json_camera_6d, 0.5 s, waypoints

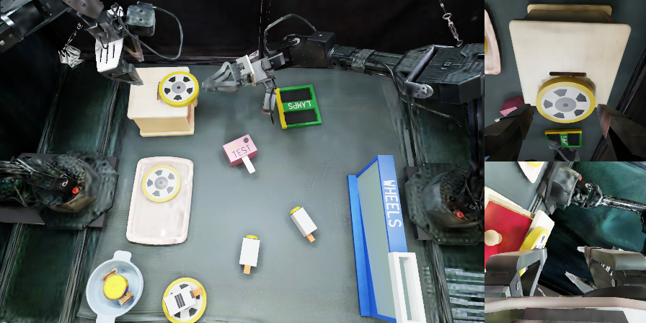R -79 -175 721, -92 38 6, -4 7 -100, 44. L -235 -210 702, 34 32 89, -7 -93 36, 61. Camera 784, -1 -36 -93
{"right": {"position": [-0.079, -0.175, 0.721], "rotation": [0.385, 0.922, 0.044, -0.042, 0.066, -0.997], "gripper": 0.044}, "left": {"position": [-0.235, -0.210, 0.702], "rotation": [-0.939, 0.180, 0.293, -0.066, -0.930, 0.361], "gripper": 0.061}}

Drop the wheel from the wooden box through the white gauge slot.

{"right": {"position": [-0.071, -0.196, 0.760], "rotation": [0.267, 0.905, -0.331, -0.021, -0.338, -0.941], "gripper": 0.045}, "left": {"position": [-0.235, -0.210, 0.702], "rotation": [-0.939, 0.180, 0.292, -0.066, -0.930, 0.362], "gripper": 0.061}}
